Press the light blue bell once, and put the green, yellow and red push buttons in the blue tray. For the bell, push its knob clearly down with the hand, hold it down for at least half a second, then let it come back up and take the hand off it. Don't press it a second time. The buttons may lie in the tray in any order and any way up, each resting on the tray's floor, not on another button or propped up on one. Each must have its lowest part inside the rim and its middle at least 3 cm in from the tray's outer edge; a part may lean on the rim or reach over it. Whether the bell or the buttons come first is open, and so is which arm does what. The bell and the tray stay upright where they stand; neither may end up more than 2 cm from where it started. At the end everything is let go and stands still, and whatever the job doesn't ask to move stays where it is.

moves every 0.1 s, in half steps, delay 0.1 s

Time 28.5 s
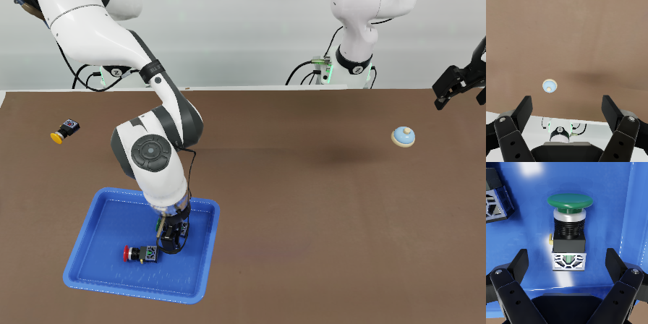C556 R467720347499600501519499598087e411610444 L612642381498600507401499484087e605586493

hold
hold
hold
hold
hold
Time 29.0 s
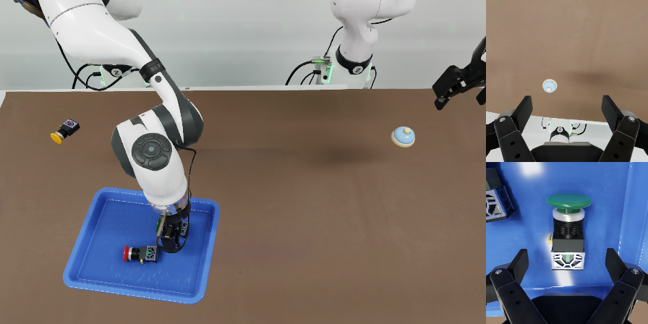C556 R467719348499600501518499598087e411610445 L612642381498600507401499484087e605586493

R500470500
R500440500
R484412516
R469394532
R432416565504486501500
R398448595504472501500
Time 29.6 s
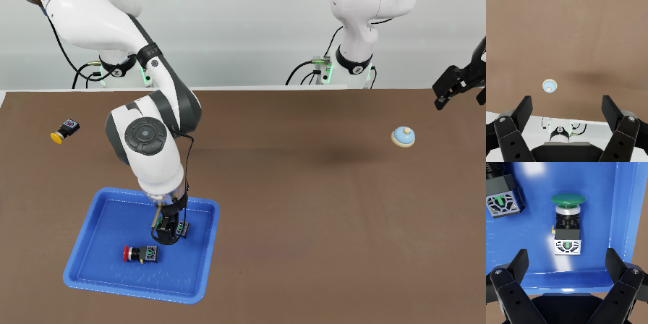C556 R465708348499600499518501598087e410605450 L612642381498600507401499484087e605586493

R370484623504460501500
R357502638503454499500
R357508643501452498500
R359508646498452499500
R363504644497450501500
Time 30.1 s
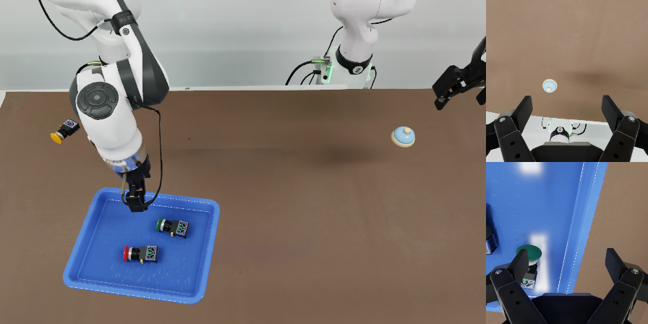C556 R442705367499600502492498600087e405591469 L612642381498600507401499484087e605586493

R365502641497450501500
R366498636497450501500
R366498632496450499500
R369498629494450501500
R370498627494450501500
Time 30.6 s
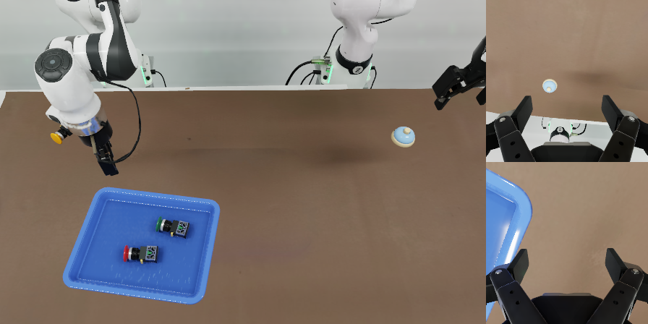C556 R416707392499600502461497592087e405583494 L612642381498600507401499484087e605586493

R371498625494450501500
R372496624496450499500
R373496622496448499500
R371494621496448499500
R367494620494448501500
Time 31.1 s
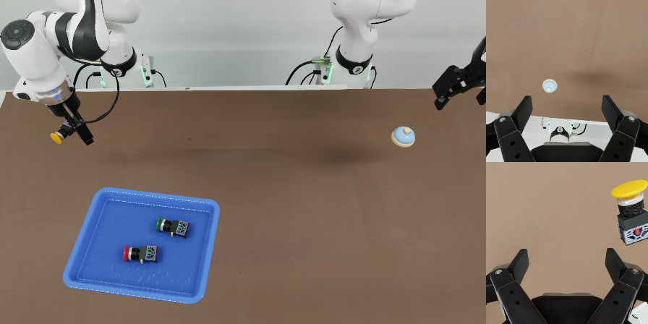C556 R391708416501600501434499575087e406584516 L612642381498600507401499484087e605586493

R364494621495448504500
R379492607496454507500
R396490594498460506500
R433486561500474507500
R459484533500484507500
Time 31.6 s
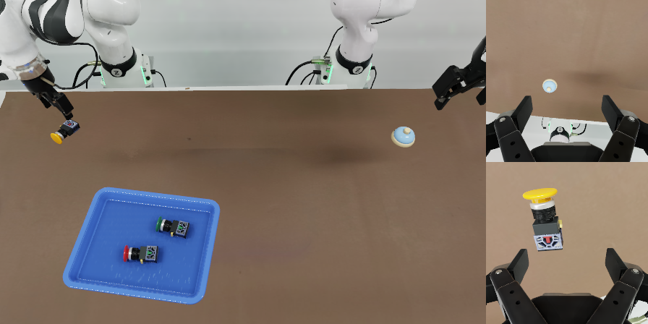C556 R370710436502600498416503554087e407588532 L612642381498600507401499484087e605586493

R477482513502492508500
R481484507503494507500
R481484507504496508500
R481484507504496508500
R482484505504498505500
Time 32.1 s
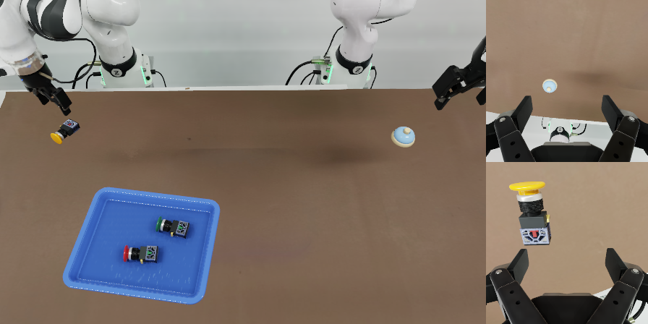C556 R368710438501600498413502550087e409589536 L612642381498600507401499484087e605586493

R486484500
R489488498
R494494498
hold
hold
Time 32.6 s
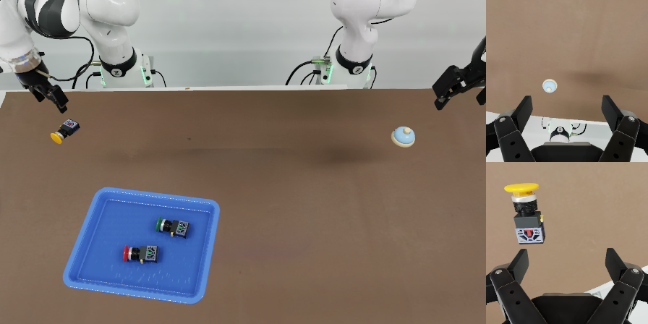C556 R366708439499600499413500550087e410589536 L612642381498600507401499484087e605586493

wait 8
R522502481
R544502462
R563510446
R577516431
R564536440
R547554452498504496500
